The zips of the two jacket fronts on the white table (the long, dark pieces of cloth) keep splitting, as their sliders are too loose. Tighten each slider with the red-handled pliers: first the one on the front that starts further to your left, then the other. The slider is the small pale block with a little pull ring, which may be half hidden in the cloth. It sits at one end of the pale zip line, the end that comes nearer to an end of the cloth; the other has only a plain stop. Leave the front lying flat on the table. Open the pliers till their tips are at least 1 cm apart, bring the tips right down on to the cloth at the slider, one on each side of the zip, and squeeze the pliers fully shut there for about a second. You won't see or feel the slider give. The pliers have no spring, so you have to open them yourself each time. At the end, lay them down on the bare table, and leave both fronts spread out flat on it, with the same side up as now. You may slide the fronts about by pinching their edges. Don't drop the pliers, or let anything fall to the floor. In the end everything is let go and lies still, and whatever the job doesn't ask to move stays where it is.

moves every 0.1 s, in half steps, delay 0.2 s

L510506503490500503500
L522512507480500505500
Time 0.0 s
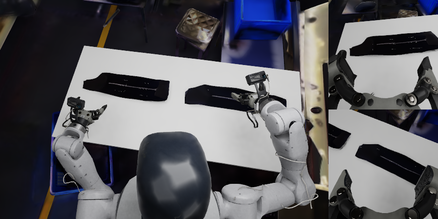C571 R585710347477560577596500529121e628721245 L413734345523527594597501476121e428761230

L537514512472500508494
L545518513467500510494
L549516515465502510492e427474550
L549514517465502510500e415464555
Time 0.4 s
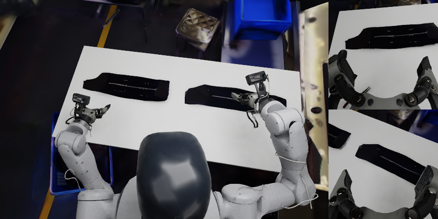C571 R585710347477560577596500529121e628721245 L418738346521543588597500477118e424760234

L547522515461504512494
L549520515463504512500
L545524515463502514494e356376565
L545528515461502514500e384360577
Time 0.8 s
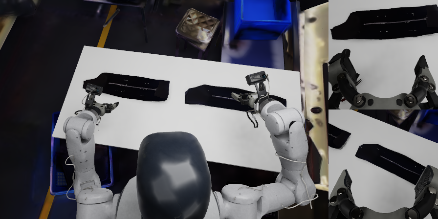C571 R585710347477560577596500529121e628721245 L429742349518569570597498477109e406748248

L547530519463502514493
L551528523467500514495
L557526523473500510493e503412588
L556524525479500509500
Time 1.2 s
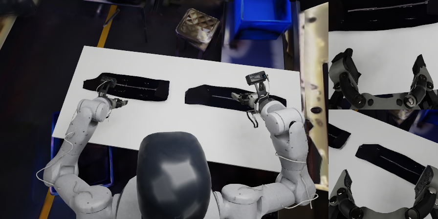C571 R585710347477560577596500529121e628721245 L439748352514584552597498477103e390728261

L558524525484500507494
L564526524488500505500
L564526524494500502494
L566528524
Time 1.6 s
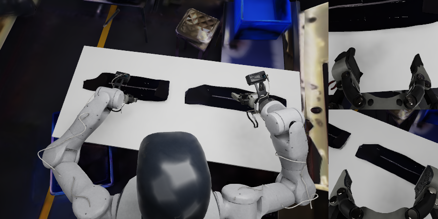C571 R585710347477560577596500529121e628721245 L450754356509592539597500477096e394717275

L565528522498500500495e538486536
L563528522e538480536
L560526524500498502495
L563528522
